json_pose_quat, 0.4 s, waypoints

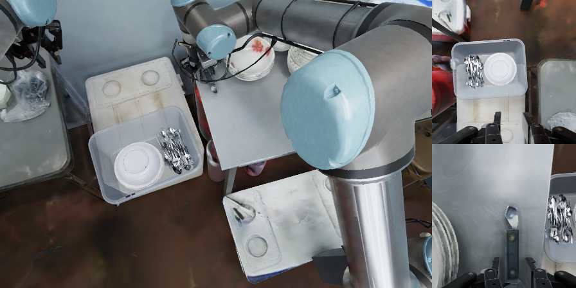R 693 -160 20, 0 -13 -99, -4 99 -13, 37. L 686 223 237, 0 0 -100, 0 100 0, 30. Camera 148 -4 756, 37 -13 -92, -32 -95 0
{"right": {"position": [0.693, -0.160, 0.020], "rotation": [0.001, 0.020, -0.998, 0.066], "gripper": 0.037}, "left": {"position": [0.686, 0.223, 0.237], "rotation": [0.002, 0.001, 1.000, -0.001], "gripper": 0.030}}

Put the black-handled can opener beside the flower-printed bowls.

{"right": {"position": [0.689, -0.141, 0.069], "rotation": [-0.001, 0.015, -0.998, 0.054], "gripper": 0.052}, "left": {"position": [0.686, 0.223, 0.236], "rotation": [0.001, 0.000, 1.000, 0.000]}}
